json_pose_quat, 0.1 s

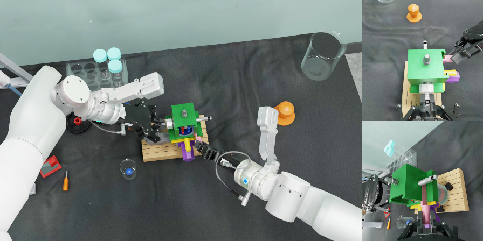R 488 -24 114, 69 54 -48, 5 -70 -71, 13. L 548 71 125, 4 -70 -71, -100 -4 -1, 7. Camera 86 69 1083, 44 -5 -90, -11 -99 0
{"right": {"position": [0.488, -0.024, 0.114], "rotation": [0.368, -0.852, 0.124, -0.351], "gripper": 0.013}, "left": {"position": [0.548, 0.071, 0.125], "rotation": [0.259, 0.666, -0.641, 0.280], "gripper": 0.007}}

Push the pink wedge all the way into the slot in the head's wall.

{"right": {"position": [0.493, -0.024, 0.114], "rotation": [0.368, -0.851, 0.126, -0.352], "gripper": 0.008}, "left": {"rotation": [0.260, 0.665, -0.642, 0.279], "gripper": 0.000}}
